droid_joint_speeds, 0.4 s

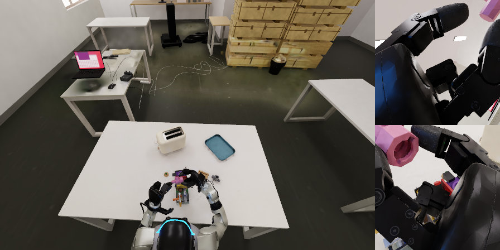R joints -22 -31 14 -13 54 41 11, 286 -2 216, -35 92 19, 93 36 -3, 34, tips 4 63 132, 2 106 128, -40 44 61. L joints 15 18 -12 -40 63 -10 32, 249 58 230, 78 -60 -17, -9 16 -98, 26, tips -3 -69 131, -3 -100 133, -41 -42 56. Camera -64 -54 1088, 67 3 -74, 4 -100 0

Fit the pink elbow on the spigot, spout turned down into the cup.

[0.00, 0.00, -0.01, -0.01, 0.00, 0.01, 0.00, 1.00, 0.000, 0.000, 0.000, 0.000, 0.000, 0.000, 0.000, 0.000, 0.000, 0.00, 0.00, 0.00, -0.01, 0.00, 0.00, 0.00, 0.65, 0.000, 0.000, 0.000, 0.000, 0.000, 0.000, 0.000, 0.000, 0.000]
